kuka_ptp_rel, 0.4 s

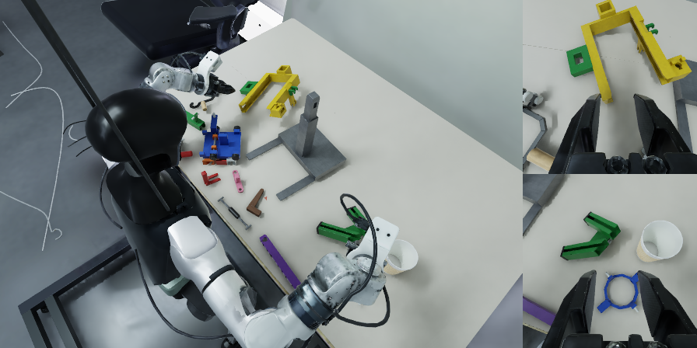R joints 2 -89 -38 1 52 66 48, 268 -334 173, 62 19 -76, 31 -95 1, 36. L joints -35 60 13 4 -74 66 12, 370 267 126, 80 -12 -58, 0 -98 21, 31. Camera -35 -357 824, 34 40 -85, 76 -65 0

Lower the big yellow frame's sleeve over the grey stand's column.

R: GRIP(36.4)
L: PTP_REL {A1 -13.07, A2 -22.74, A3 -8.47, A4 14.02, A5 11.13, A6 -20.21, A7 13.99}
L: GRIP(31.9)
